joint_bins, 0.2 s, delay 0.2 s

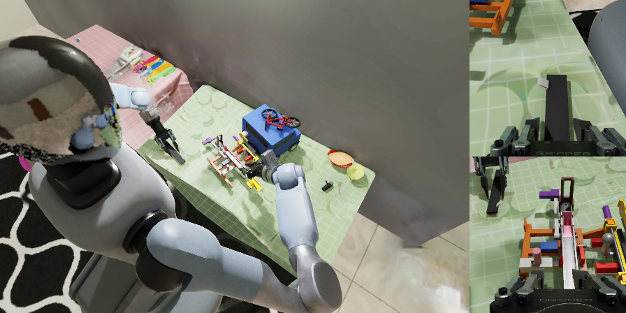R joints -14 41 -37 94 35 -24 -42, 451 -27 135, 9 72 -69, 98 -17 -5, 33. L joints 16 -24 53 -68 -31 -29 59, 345 313 14, -7 -70 -72, -99 10 0, 40. Camera -15 -393 1122, 41 36 -84, 67 -75 0

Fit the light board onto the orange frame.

128 128 128 128 128 128 128 82 128 128 128 128 128 128 128 98
